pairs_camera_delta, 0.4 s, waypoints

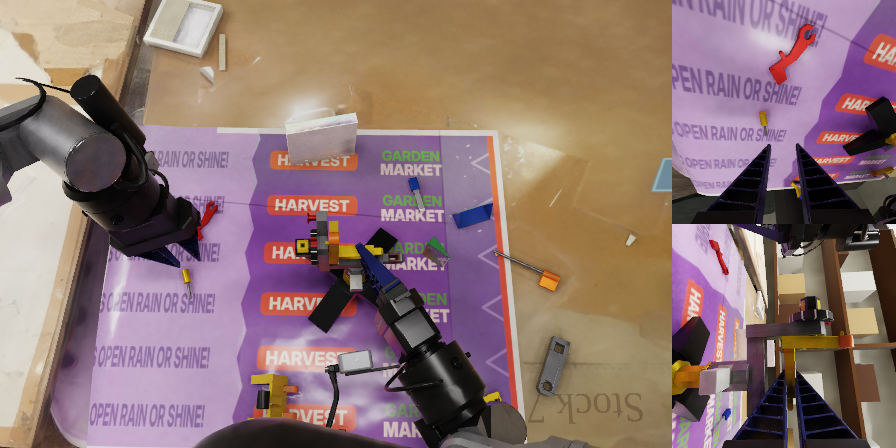R 33 38 743, -57 -77 28, 1 -34 -94, 11. L -223 51 820, 23 46 86, 95 -31 -8, 31. Camera 862, 0 -34 -94

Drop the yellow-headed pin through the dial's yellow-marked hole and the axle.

R: position x=+0 y=+0 z=+0 rotation rx=+0.0 ry=+0.0 rz=+0.0 grip=-11 | L: position x=-13 y=+4 z=+16 rotation rx=-2.2 ry=-6.7 rz=+2.4 grip=+1
